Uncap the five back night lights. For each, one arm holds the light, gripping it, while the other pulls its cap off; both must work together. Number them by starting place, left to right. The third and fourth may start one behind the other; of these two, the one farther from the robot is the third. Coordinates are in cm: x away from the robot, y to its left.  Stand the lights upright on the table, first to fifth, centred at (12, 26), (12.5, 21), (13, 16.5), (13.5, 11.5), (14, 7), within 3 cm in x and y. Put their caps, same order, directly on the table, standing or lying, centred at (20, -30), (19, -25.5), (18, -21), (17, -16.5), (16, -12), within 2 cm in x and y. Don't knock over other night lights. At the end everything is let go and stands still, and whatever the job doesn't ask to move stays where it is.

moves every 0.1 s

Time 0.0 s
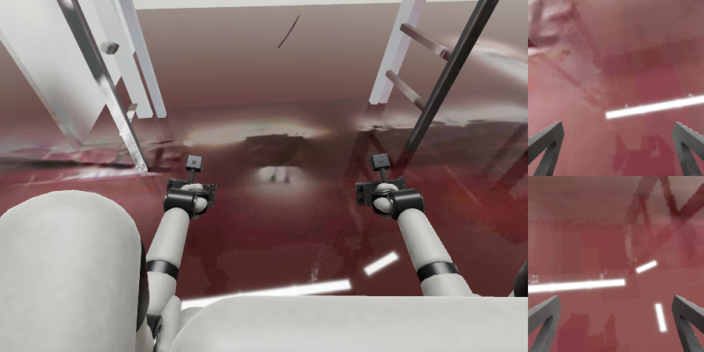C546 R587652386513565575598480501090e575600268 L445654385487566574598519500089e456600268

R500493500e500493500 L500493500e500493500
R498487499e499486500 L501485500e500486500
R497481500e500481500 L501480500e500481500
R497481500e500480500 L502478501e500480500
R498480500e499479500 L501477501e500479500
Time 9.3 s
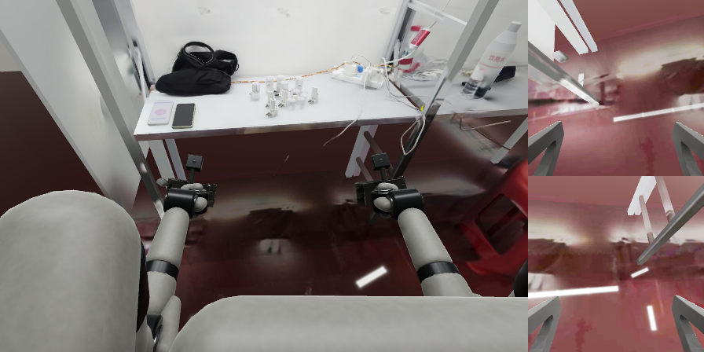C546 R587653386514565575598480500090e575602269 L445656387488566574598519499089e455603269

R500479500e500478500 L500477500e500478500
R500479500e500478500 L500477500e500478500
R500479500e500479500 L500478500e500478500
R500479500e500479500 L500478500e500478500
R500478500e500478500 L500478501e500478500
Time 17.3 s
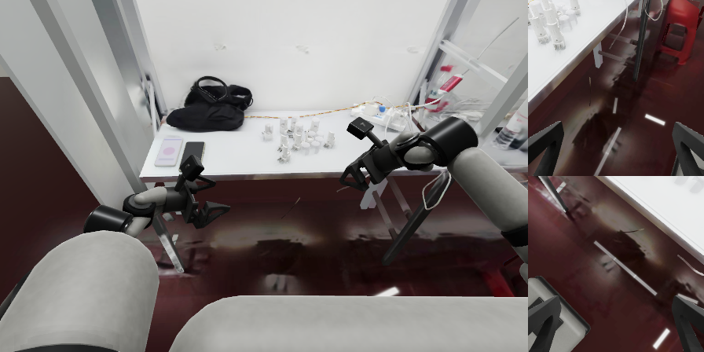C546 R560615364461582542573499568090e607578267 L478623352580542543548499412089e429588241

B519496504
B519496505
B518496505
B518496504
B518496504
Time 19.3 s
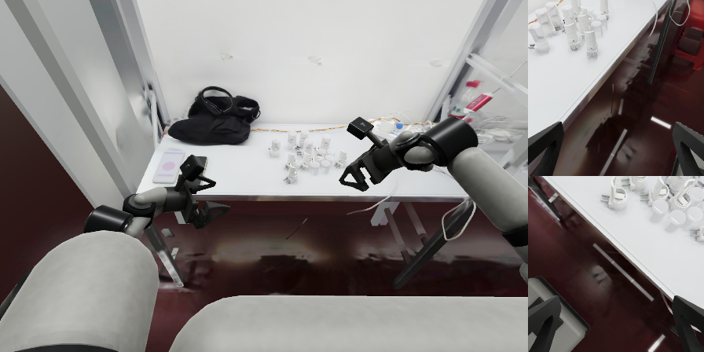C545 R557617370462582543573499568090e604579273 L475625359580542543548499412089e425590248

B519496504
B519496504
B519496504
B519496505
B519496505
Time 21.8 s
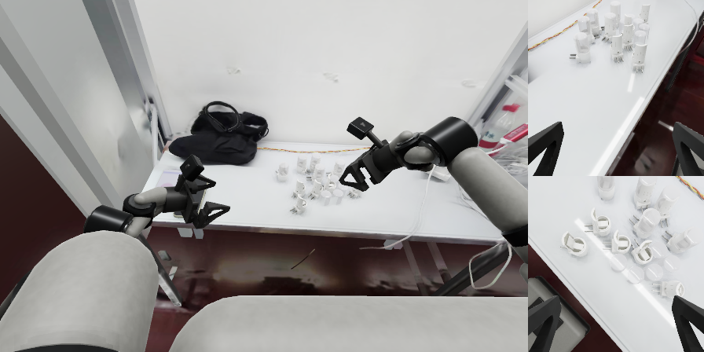C545 R555615372461582542573499569090e603577275 L473622360579542544549499413089e424588249

B519496505
B519496504
B519497504
B519497504
B519497504
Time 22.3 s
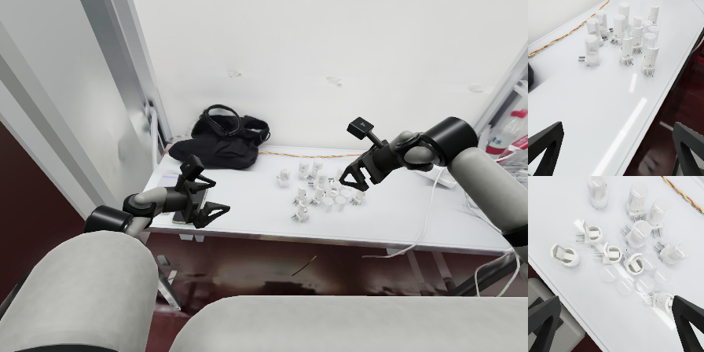C546 R555620368461582542572499569090e604582272 L473627355579542544549499413089e426593244

B519497505
B519497505
B519497505
B519498504
B519498504
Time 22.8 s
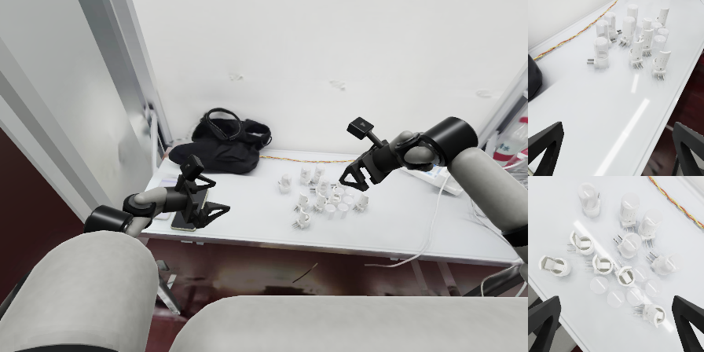C546 R557616369461582542573499569090e605578273 L475623357580542543548499412089e426589246

B519498504
B519498504
B519498504
B519498504
B519498504
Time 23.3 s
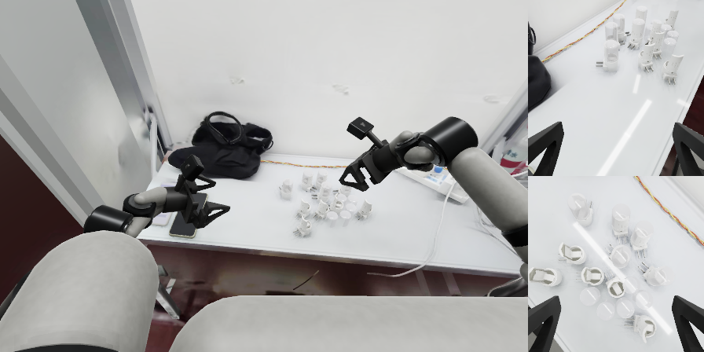C546 R561621366461582542573499569090e609583270 L479628354580542543548499412089e430594243

B519498505
B519498505
B519498505
B519498504
B519498504
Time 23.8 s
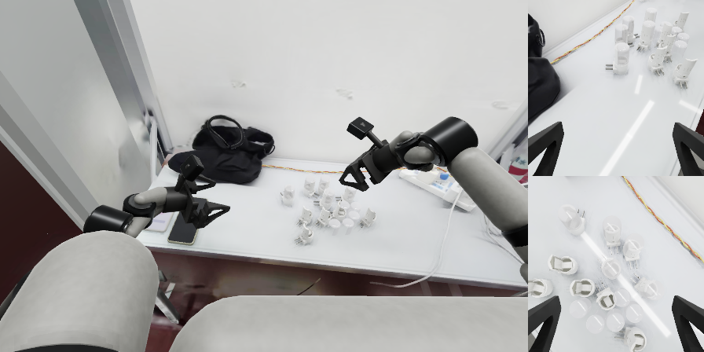C546 R558616369461582542573499568090e606578272 L476624357580542543548499412089e427589246

B519498504
B514499503
B510500502
B505500501
hold
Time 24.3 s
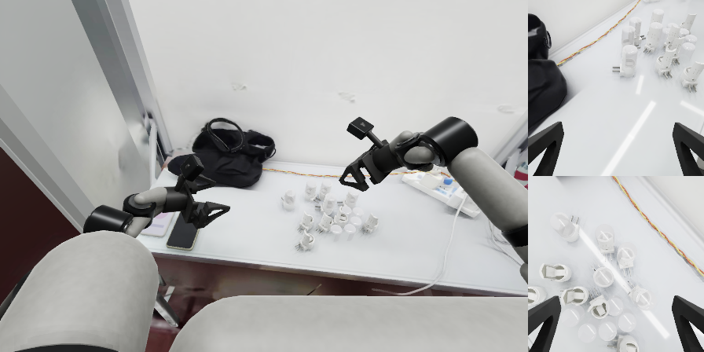C546 R556619368461582542572499569090e603582272 L474627356579542544549499413089e425592245

hold
hold
R486504502500504500467 L499499497500508499465
R471508505500508500467 L498499494500517499465
R449514507500511502481 L496499493500520501479
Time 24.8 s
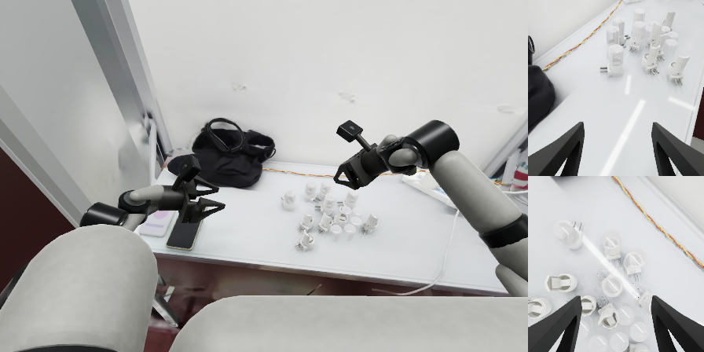C546 R548622369465582545578499563055e596587274 L474627354586541531535498406053e424591249

R443515511501515501500 L496497494501521501500
R436517510500515502500 L496497494501521501500
R433517509499515502500 L496498495500520501500
R451521508500512501500 L499497498501512500500
R464526504500508502500 L501497502501503500500
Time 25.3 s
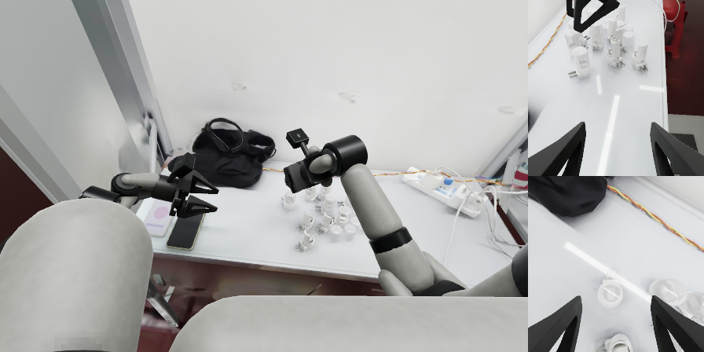C546 R520633374475582552590500543055e564601279 L472626352591541505506500400052e423587259

R487524503500505500500
R497519500 L501501499e496493502
R501507502 L501501499e496493502
R502500502
R502499502 L499498502
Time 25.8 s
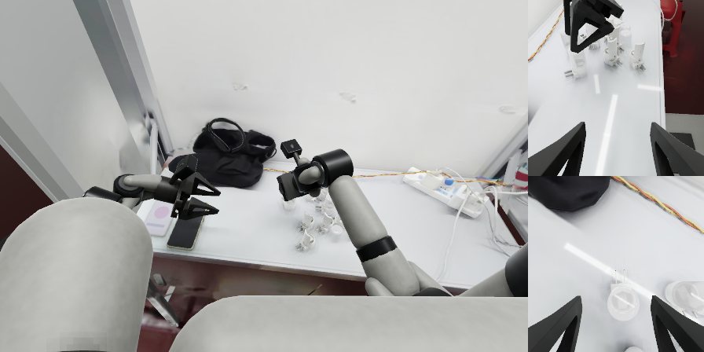C546 R518640374476582552591501541055e560603277 L473627351591542504505499400052e422586259

R502499502 L500498501
R502499502
R502499502
R501499501
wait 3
R502505501
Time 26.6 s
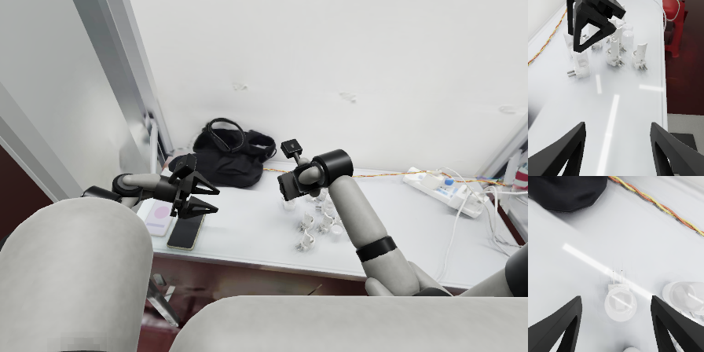C546 R518640374477582553592500540055e560603277 L472627351591542505505499400052e422586259

R504511503
R503515501
R502516499
R501514499
R500513498
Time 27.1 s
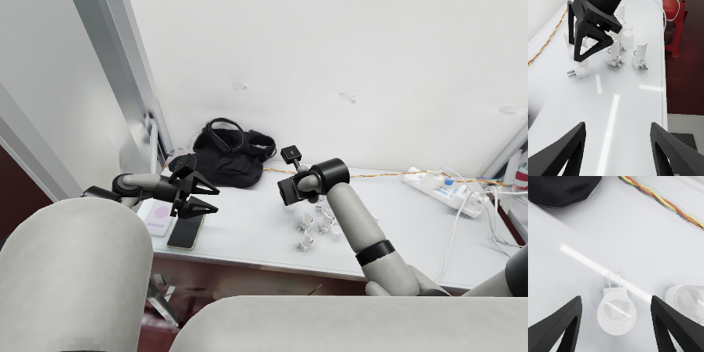C546 R519646375477581553592499540055e560603276 L472627351591542505505499400052e422585259

R500507499 Le497494502
R500502499 Le497494502
R500500500500499501468 L498500501
R500499500500499501468 L498500501
R501500499499500500482
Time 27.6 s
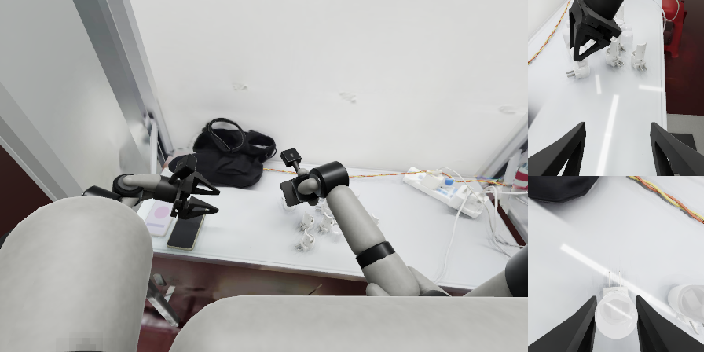C546 R519648375477581553591500541031e560603276 L473627351591542504505499400052e421584260

R500500499499500501493
R501500499500500501493
R500499499500500500493
R501487499
R500475499
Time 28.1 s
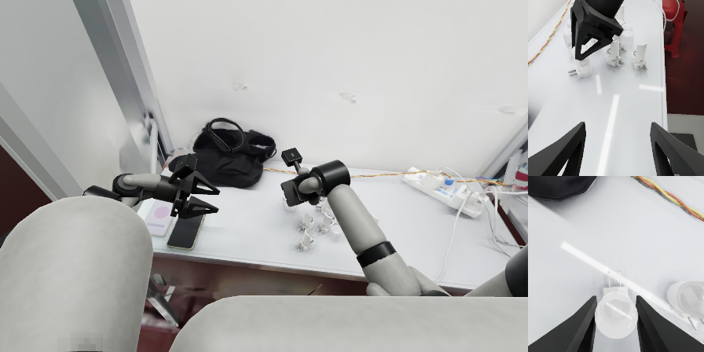C546 R520646374477582552591500541031e561603276 L473627351591542504505499400052e421584260

R497454495
R494440491
R492453490501489501490
R491475490501479501490
R499491489500474499490
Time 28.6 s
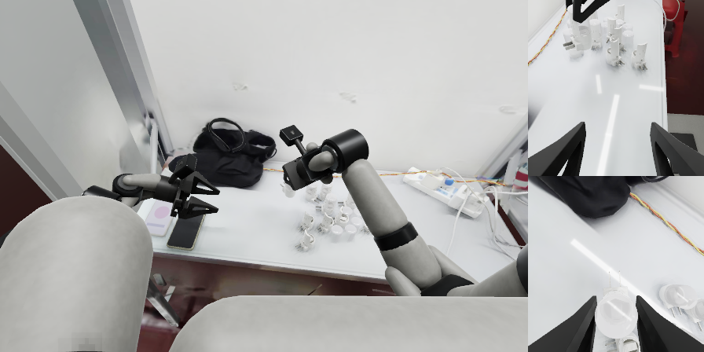C546 R517627370467582547582501557031e570598281 L473627351591542505505499400052e421584260

R501495491500472499490 Le497494502
R499492493501471499490 L513500503500499500500e500497503
R500491494502472499490 L524501506500497500500
R500495491501472499490 L535501507500497500500
R500496490500472499490 L539501506500497500500
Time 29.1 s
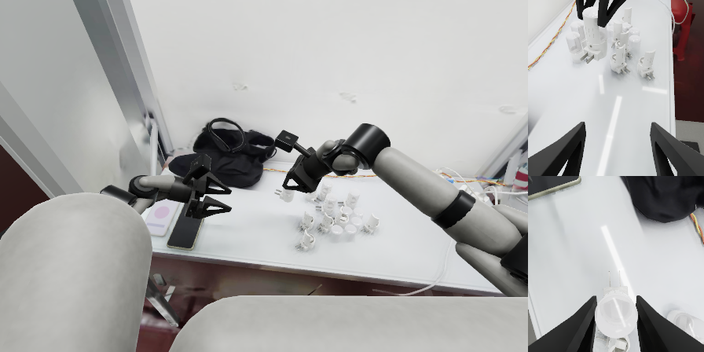C546 R515626364447581524543501590031e592579287 L482628353591542508510498401052e423585261

R500495490501472498490 L538500508501497500500
R500495492502473498490 L537499509501497500500
R498497490501472499490 L533499507501497499500
R497498488501472500490 L529498506501498499500
R499498493501484500490 L517499504
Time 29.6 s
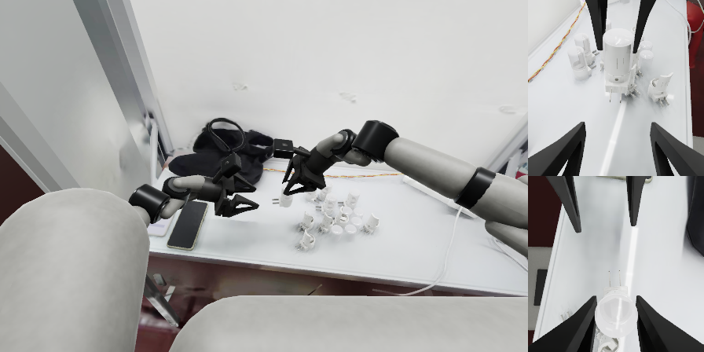C546 R513624359442581498496500600031e596567291 L497630357590541513515498401052e428589263

R500499498500496499490 L508497501
L502497501
L501498501
L501498501
L501498501
L501498500
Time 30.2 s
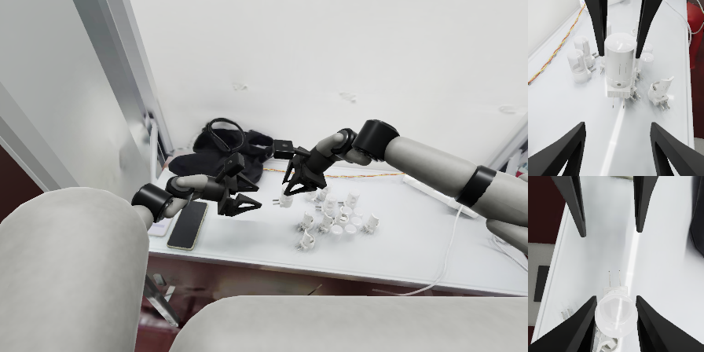C546 R513625358443582497494500600031e596566291 L498629357590541513515499401052e428590264

L501498500
hold
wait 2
L511503501
L521508503
L531510503
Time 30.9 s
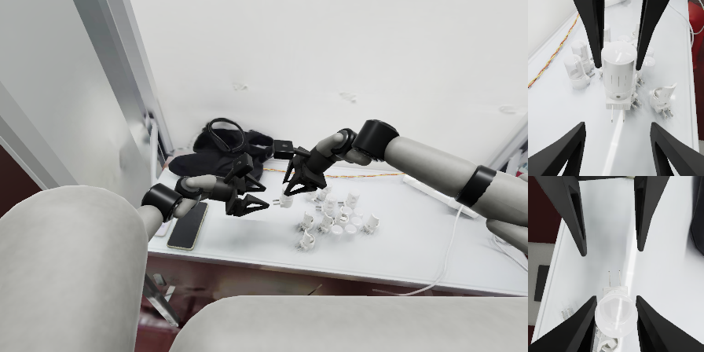C546 R514625358443582497494500600031e596566291 L504631357590541513515500401052e431592265

L530512505
L528507505
L525504505
L518504505
L515504503
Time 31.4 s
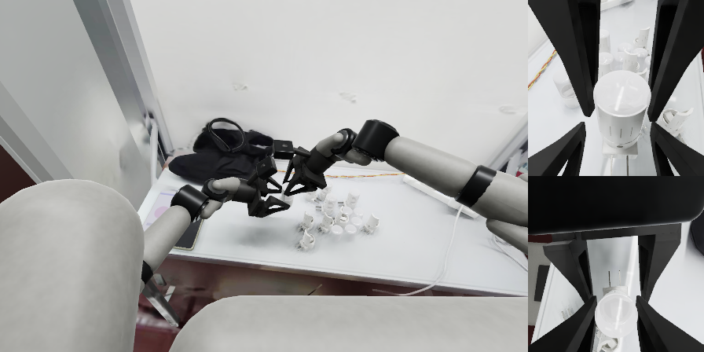C546 R514625358443582497494500600031e596566291 L516634360590541513515500401052e438595269

L508503501
L503501500
L499502500499500501469
L498502500499500501469
L499502499499500500483
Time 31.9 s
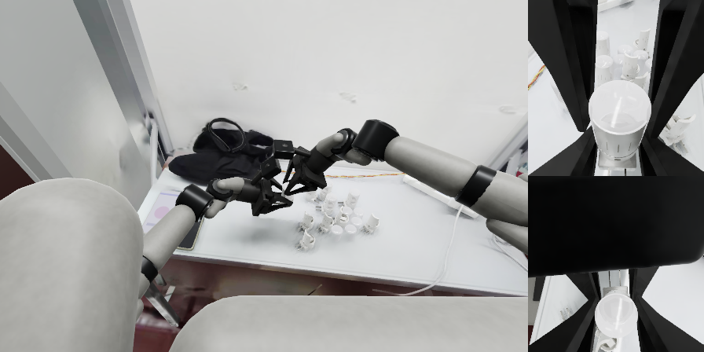C546 R514625359443582497495500600031e596566291 L518634360590541513515499401031e439595270

R499499499 L498501500500499500491
R499498499 L498501500500500500491
L499501500500500500491
R500496499 L499502500
R499493499 L499502500
R500487500 L499504500
R499481500 L499506499
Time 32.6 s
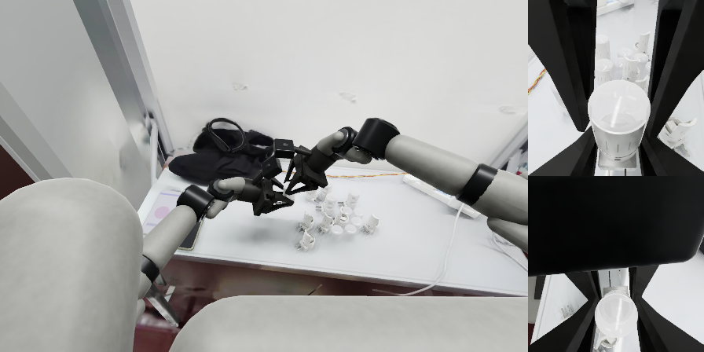C546 R514624359444583498496500600031e596566291 L519634360591540513514500401031e440596270

R498477499 L497509499
R494475497 L495512499
R505482493500498503490 L481515498497490503490
R517488490500499503490 L466518498496481504490
R538496485500500503490 L450522499496471505490
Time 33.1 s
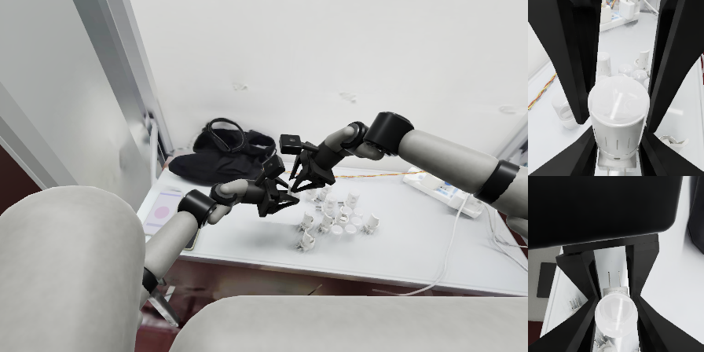C546 R518619356443582498495499600031e600563289 L521630357592534520522500402031e439597266

R561506485500504500490 L435527504495465506490
R500500500500500500490 L500500500500500500490 B500500500
R500500500500500500490 L500500500500500500490
R477487498503496505490 L511485506502497497490
R495491497502498503490 L483492513502492501490
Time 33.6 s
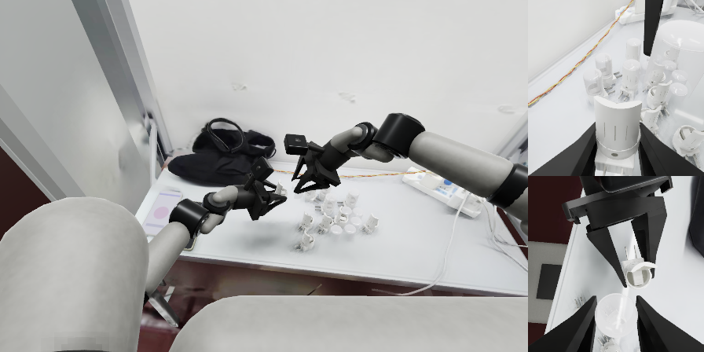C546 R519617354441581497493498600031e603563286 L512632362585536538540501408031e437598261

R506501503 L498502497
R502499503 L504498496
R500498503 L504498496
R500498503 L504498496
R500498501 L502498498
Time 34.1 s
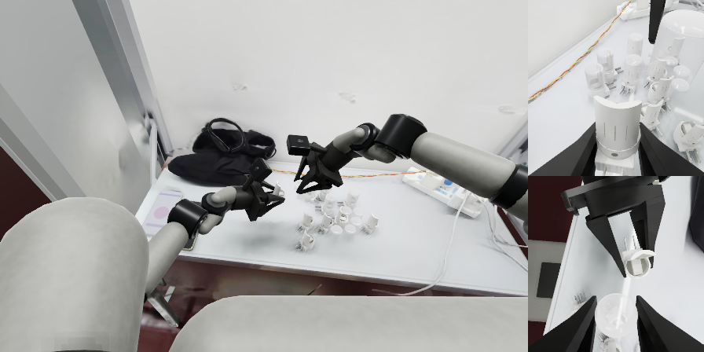C546 R520618354441581498493498600031e604562286 L512633361585537537540501408031e437598260

L502498499
L501498499
L501498499
L501498499
L501498499
R511501497 L489499499500492500490
R523503494499501500490 L476501499500484500490
R544509489499503499490 L461505500499475501490
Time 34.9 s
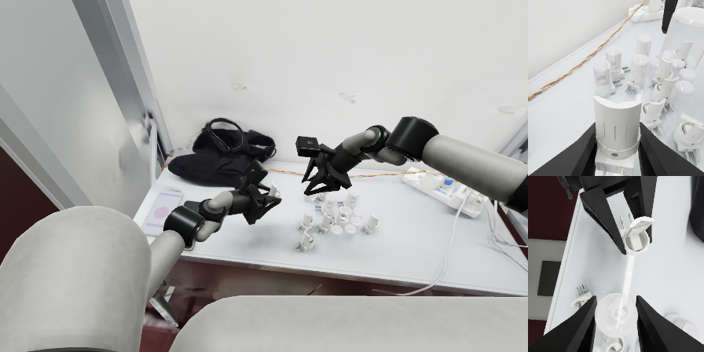C546 R525619354441581498494498600031e606561284 L509632360582536545548500412031e436599256

R554511485499504499490 L454507499499471501490
R564514482499505498490 L455506496499470500490
R564514481499504498490 L455507495498470500490
R564514481498504498490 L455505496499470500490
R564514482498505498490 L455503498500470500490
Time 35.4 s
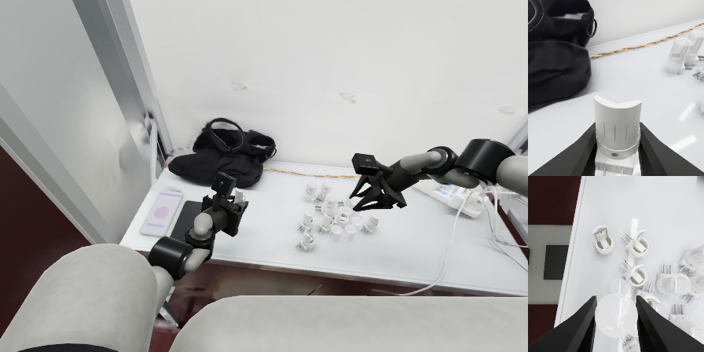C546 R556624345441581502501498600031e618549268 L484636359545538581588499452031e440603237

R565514482499505498490 L458504498499470500490
R566514482498505498490 L460505498499470500490
R565514482498505498490 L463510498500473500490
R564513482499504498490 L463516498500477501490
R561519482499504498490 L471528499500486502490
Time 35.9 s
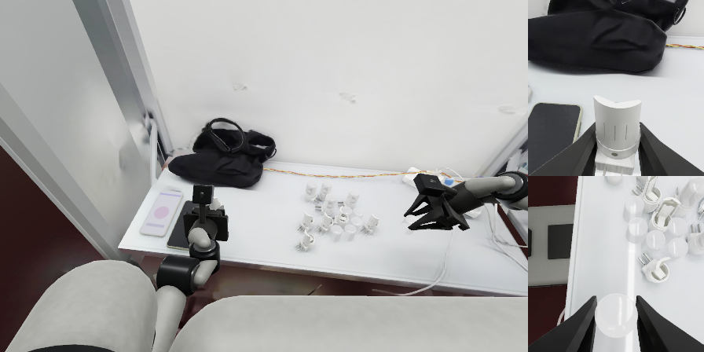C546 R585630338442581505507499600031e622539261 L468640357510540591600497491031e452608230

R559525483498505499490 L481535500500494501490e522506499
R539538487498504500490 L490534500e522506501
R522548490 L495528500
R501546494 L497519501
R493541494 L497514501
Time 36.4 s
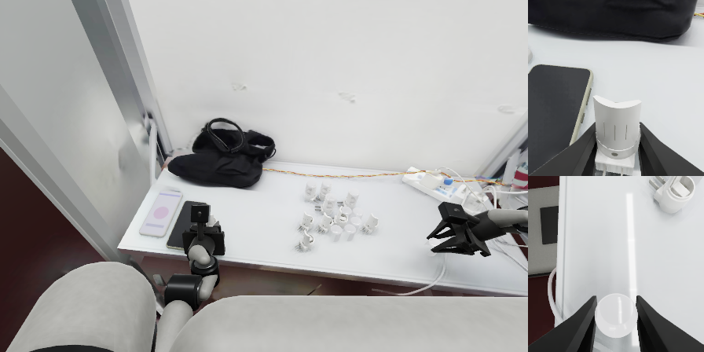C546 R604649333444582508514500599031e621552261 L463657356504541591600497497031e459610230

R495527498 L498503503
R498517500 L499502502e511502501
R498507500 Le510502500
R499503499 L497500501
L494501499
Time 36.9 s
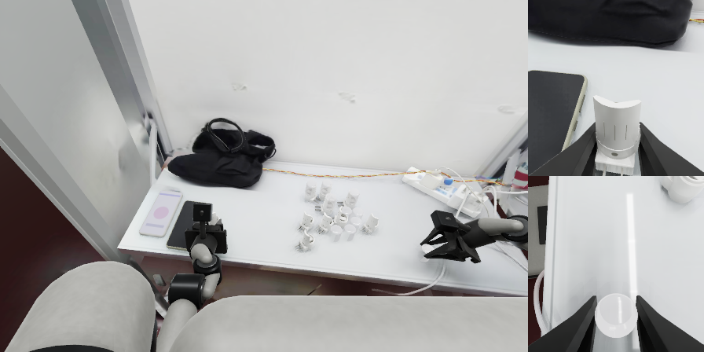C546 R604655333443582508514500599031e619559261 L465657358505539592600497496030e462611231

L495501499
L496501499
L497501500
L498500500
hold
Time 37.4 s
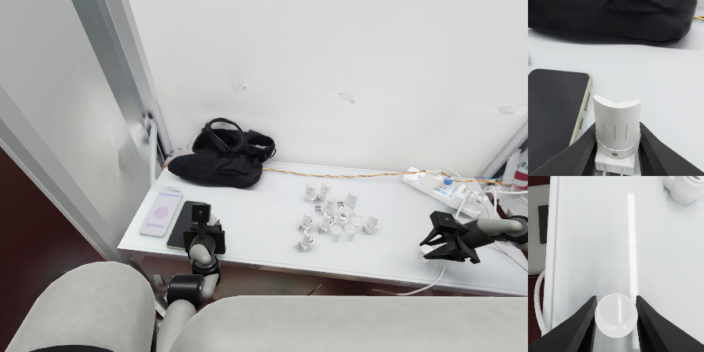C546 R603655333443582507513500599031e619559261 L464657358504539592600498496030e462611231

hold
hold
R500499500500499500531 L500499500500500501514
R500499500500499500531 L500499500500500501511
R500499501500500500522 L500499500500500500507
hold
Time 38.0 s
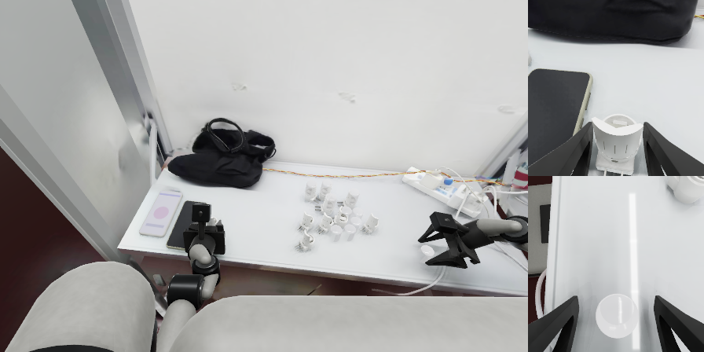C546 R603656333443582507512500599060e619559261 L464657357504539592600499496040e461611230

hold
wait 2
R500487500 L500489488
R500474500 L500479475
R502458502 L498460472
R504451502 L498448474
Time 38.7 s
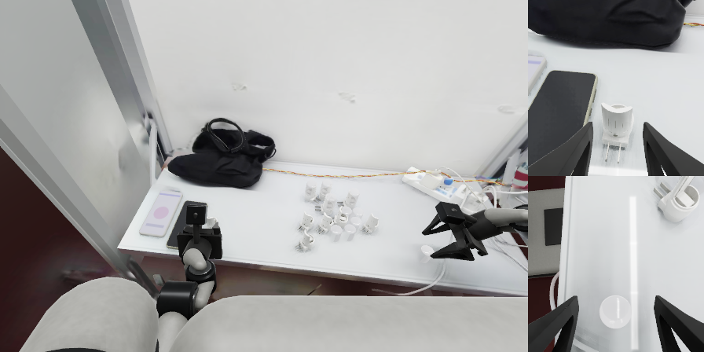C546 R602647333442582506511500599061e621552261 L463649350504540591600499496040e461609222

R488460517500500499491 L506453488501510500513
R473473534500499499491 L512471497500520500513
R455486543500497501495 L516489502498527501508
R450493547501497501500 L520487507501529500500
R450495548501497501500 L519488509501530500500e454483523
